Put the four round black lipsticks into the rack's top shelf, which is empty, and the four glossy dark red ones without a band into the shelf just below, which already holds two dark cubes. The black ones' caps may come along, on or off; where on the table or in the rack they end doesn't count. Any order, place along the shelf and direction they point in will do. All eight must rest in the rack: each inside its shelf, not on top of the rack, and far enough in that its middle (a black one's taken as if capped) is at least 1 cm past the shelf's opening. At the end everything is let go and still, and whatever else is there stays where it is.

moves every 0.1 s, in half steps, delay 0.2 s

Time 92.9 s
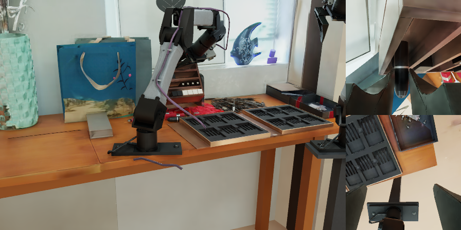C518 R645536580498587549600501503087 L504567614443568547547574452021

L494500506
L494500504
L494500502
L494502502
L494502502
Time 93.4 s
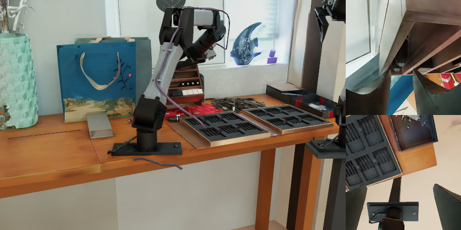C518 R645536580498587549600501503087 L504567614443567548548574452028

L494500502
L492500502
L492500502
L494500502
L494500502
L494500502
L494500502
L494500502
L494500502
L494500502
L494502502
L494502502
L492500502
L492500502
L492502502
L494502500
L494502500
L494502500
L494502500
L494502500
L494502500
L494502500
L494502500
L494502500
L495484472498498508500
L495468444499498514500
L505468434498510498500
L521464437503520480500
L513466447506528464506
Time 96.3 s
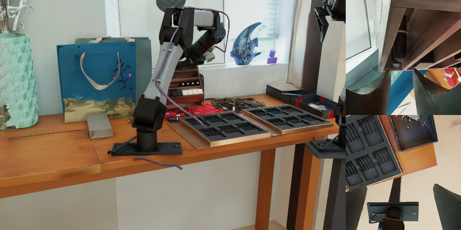C518 R645536580498587549600501503087 L503568610440566544543574449027

L498482452500532462506
L496504452492536462500
L498516454486540465500
L506520454488542463500
L512518453490544462500
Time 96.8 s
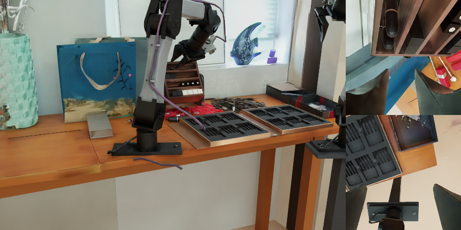C518 R645536580498587549600501503087 L502564602465574557551566445033

L516516453490546460500
L518516455492546460500
L522518455492548458500
L524518455494548458500
L528520453494548456500
